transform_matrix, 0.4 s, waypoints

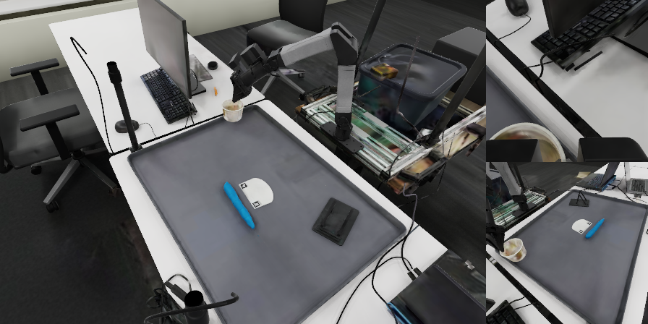R 323 -337 96, 59 -47 -65, -69 -72 -11, 5. Camera 861 540 799, -38 -57 -73, -84 54 2
matrix: 0.418 -0.686 0.595 0.323 -0.516 -0.719 -0.466 -0.337 0.747 -0.112 -0.655 0.096; gripper: 0.005

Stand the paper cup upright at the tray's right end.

matrix: 0.457 -0.608 0.650 0.329 -0.453 -0.788 -0.418 -0.277 0.766 -0.103 -0.635 0.101; gripper: 0.004
